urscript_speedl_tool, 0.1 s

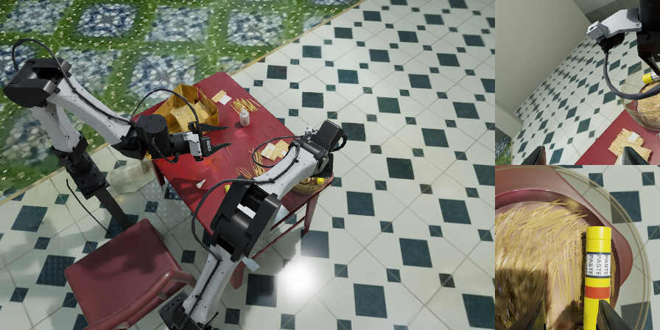R 199 836 519, 23 88 41, 97 -17 -18, 30. L -61 706 538, 96 7 27, 16 64 -75, 40. Camera 909, 0 84 54, 100 0 0

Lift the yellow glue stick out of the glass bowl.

speedl(in_tool([0.008, 0.003, 0.001, -0.01, 0.04, -0.01]), a=5) # right
rq_move(178) # right
speedl(in_tool([0.000, 0.000, 0.000, 0.00, 0.00, 0.00]), a=5) # left
rq_move(149) # left
